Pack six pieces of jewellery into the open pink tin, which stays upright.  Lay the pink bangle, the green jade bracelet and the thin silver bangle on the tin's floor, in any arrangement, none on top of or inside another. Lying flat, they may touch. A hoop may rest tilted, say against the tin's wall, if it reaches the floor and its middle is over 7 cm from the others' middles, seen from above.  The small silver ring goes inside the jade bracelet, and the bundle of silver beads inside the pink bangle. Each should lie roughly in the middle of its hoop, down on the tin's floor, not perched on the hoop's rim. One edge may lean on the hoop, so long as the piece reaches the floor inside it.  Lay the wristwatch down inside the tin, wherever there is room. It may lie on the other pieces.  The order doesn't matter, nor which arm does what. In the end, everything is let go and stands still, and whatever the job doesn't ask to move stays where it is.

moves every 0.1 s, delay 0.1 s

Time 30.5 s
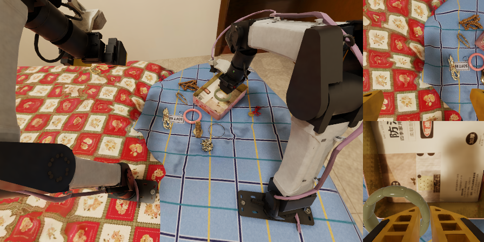C558 R538620355488599510571501570010 L443568339508589545599497488094

hold
R499509498
R498517495
R497533492
R497545491
R498542496
R498535502503501501491
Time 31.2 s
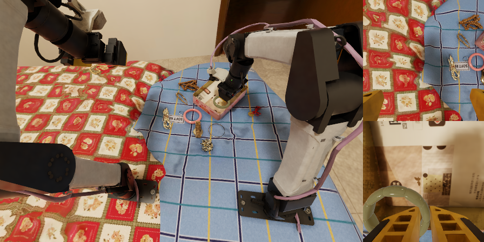C558 R537628352489599507570503571011 L443568339508589545599497488094

R499532504503502500490
R499537504
R500541503
R500545502
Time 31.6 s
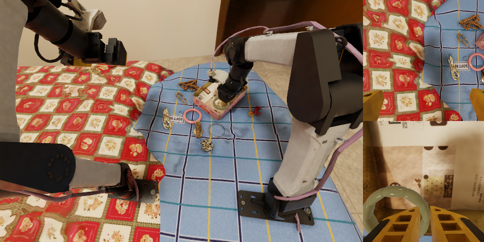C558 R537629352488599510570501571011 L443568339508589545599497488094

R500545502
R500545502
R500541502499501499514
R500538503499501499510
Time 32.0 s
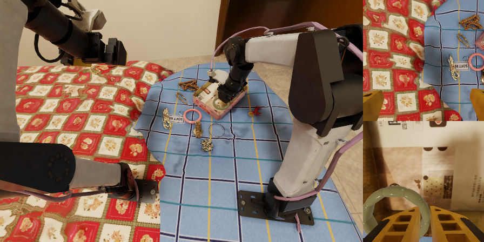C558 R537629352487599512570501571011 L443568339508589545599497488094

R500537502498501499507
R502517499
R502501502
hold
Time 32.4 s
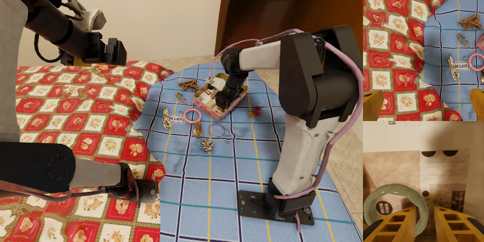C558 R536639352488599508570503571020 L443568339508589545599497488094

hold
hold
hold
R502500499
R502500498
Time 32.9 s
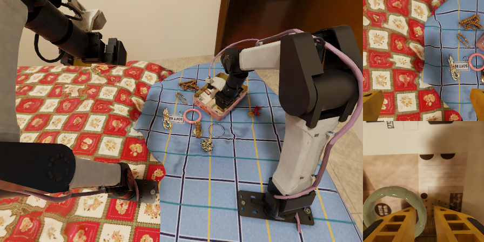C558 R536639353488599509570502571020 L443568339508589545599497488094

R502499498
R502499498
R502499498
R502499498
R502499498
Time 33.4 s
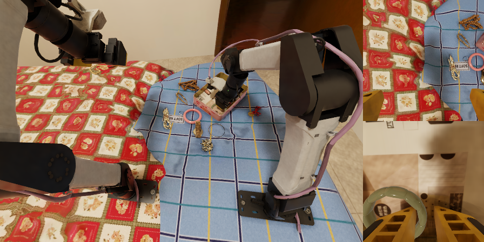C558 R536639353488599510570502571020 L443568339508589545599497488094

R502488498
R502476498
R494453496
R486431496
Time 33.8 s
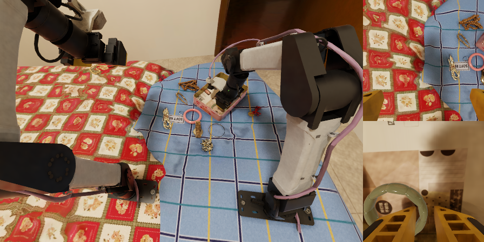C558 R537637352489599509571502571020 L443568339508589545599497488094

R461436487502501500509
R440451474501502500509
R428479461497503500513
R428495459496505500508
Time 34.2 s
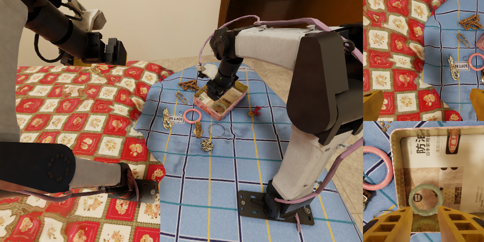C558 R523619348488598513569499572030 L443568339508589545599497488094

R443508470497507499505
R456515478499508499500
R472518488500508499500
R481521495500507500500
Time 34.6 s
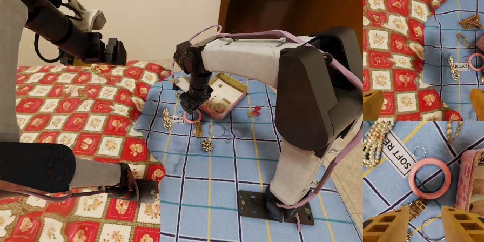C558 R504620336488599510569501573036 L443568339508589545599497488094

R490516502500505500500
R495513505500504500500
R497509505
R498508504
